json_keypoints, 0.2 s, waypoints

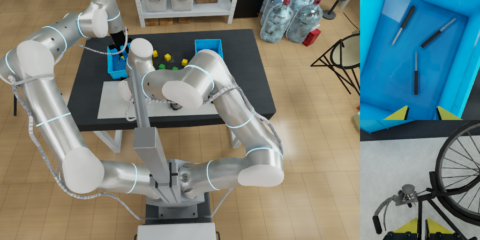R 521 244 52, 15 41 -90, 11 -91 -39, 3. L 721 277 117, 1 -1 -100, 45 -89 1, 21. Camera -174 -47 1000, 45 1 -89, -3 -100 -2
{"right": {"points": [503.1, 194.6, 160.4, 519.5, 254.0, 56.8, 522.0, 233.0, 47.7]}, "left": {"points": [720.7, 277.7, 236.6, 730.8, 258.5, 116.8, 712.1, 295.1, 116.4]}}

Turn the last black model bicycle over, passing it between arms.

{"right": {"points": [500.8, 196.1, 142.7, 516.2, 254.0, 38.3, 518.4, 235.8, 30.4]}, "left": {"points": [720.8, 280.5, 234.7, 730.9, 261.5, 114.8, 712.1, 298.3, 114.5]}}
